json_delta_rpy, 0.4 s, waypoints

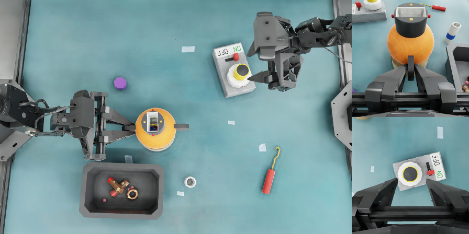R 110 -155 113, 1 51 -86, 100 1 1, 54. L -32 130 67, 0 -89 -45, -100 -2 4, 10. Camera -151 35 781, 20 -2 -98, 0 -100 2

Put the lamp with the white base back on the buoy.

{"right": {"position": {"x": -1.1, "y": 15.7, "z": -35.3}, "rotation": {"roll": -0.7, "pitch": 0.4, "yaw": 0.0}}, "left": {"position": {"x": 0.0, "y": -0.1, "z": 0.0}, "rotation": {"roll": 0.0, "pitch": 0.0, "yaw": -0.1}, "grip": 0.00}}
